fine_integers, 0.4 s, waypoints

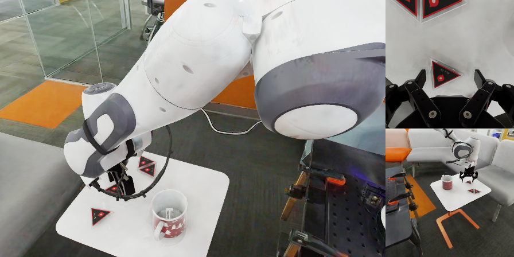R 678 43 12, 0 1 -100, -90 43 1, 87. Camera 312 412 632, 29 -73 -61, -91 -40 5
67817,4341,1167,-16684,26563,198,8748

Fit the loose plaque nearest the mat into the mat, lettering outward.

68337,4443,1069,-16734,26567,50,8803
